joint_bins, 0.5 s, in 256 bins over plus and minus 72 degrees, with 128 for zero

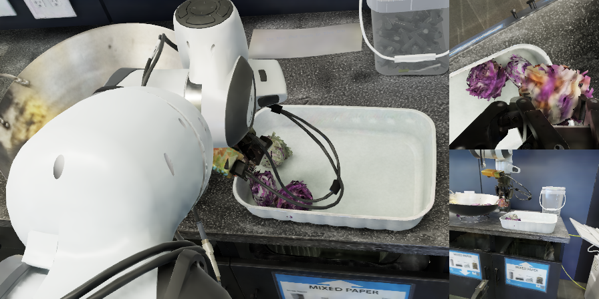R joints -15 24 18 -107 -5 136 31, 663 38 157, 10 9 -99, 43 89 12, 46. Camera 158 -196 873, 56 29 -78, 20 -96 -21

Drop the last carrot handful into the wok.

149 143 128 154 116 121 153 15
